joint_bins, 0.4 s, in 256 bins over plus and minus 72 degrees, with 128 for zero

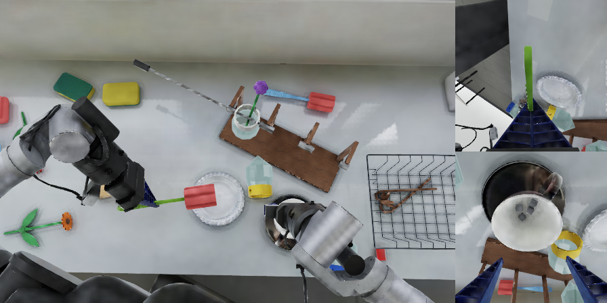R joints -57 -53 59 -121 129 -79 -38, 363 -100 117, 22 11 -97, -44 90 0, 94. L joints -1 65 1 -123 100 86 -72, 207 206 165, -19 -54 -82, 71 51 -50, 0. Camera 196 3 1002, 24 12 -96, 45 -89 0

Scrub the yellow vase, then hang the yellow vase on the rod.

109 156 142 159 128 133 131 233 128 128 128 128 128 128 128 0
